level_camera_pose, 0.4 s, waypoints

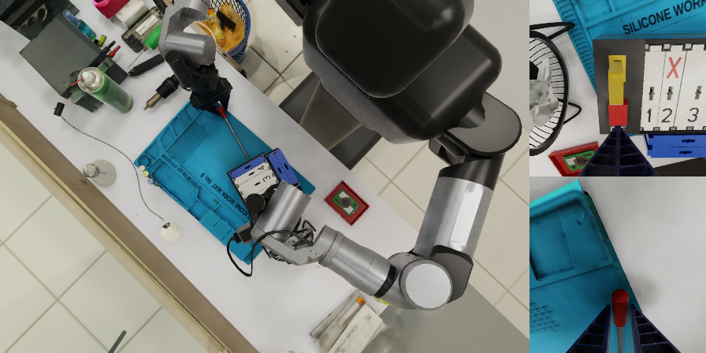R -132 1035 283, 13 97 -22, 87 0 50, 21. L 41 912 -23, 0 100 0, -49 0 87, 0. Camera 1051, 0 100 8, 100 0 0
R467759321513597478587500550021 L510728244500600500451500587000

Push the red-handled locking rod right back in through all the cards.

R467758321513597478587500550000
